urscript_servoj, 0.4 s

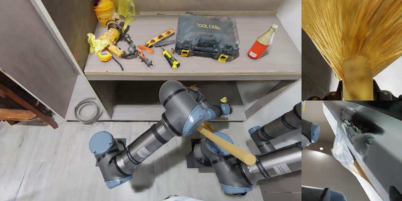R joints -164 -139 -132 -107 78 -17, -170 -362 -294, -46 84 29, -87 -35 -34, 88. L joints -149 -147 -82 -67 125 -1, 334 -224 -473, 30 60 -74, -83 -22 -51, 45. Camera -193 35 622, 50 1 -87, 1 -100 -1
servoj([-2.8594, -2.4197, -2.3089, -1.8621, 1.3684, -0.3054]) # right
rq_move(0) # right
servoj([-2.5939, -2.5657, -1.4389, -1.1643, 2.1792, -0.0089]) # left
rq_move(124) # left

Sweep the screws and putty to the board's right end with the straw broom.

servoj([-2.5891, -2.5591, -1.4612, -1.1467, 2.1815, -0.0041]) # left
rq_move(240) # left
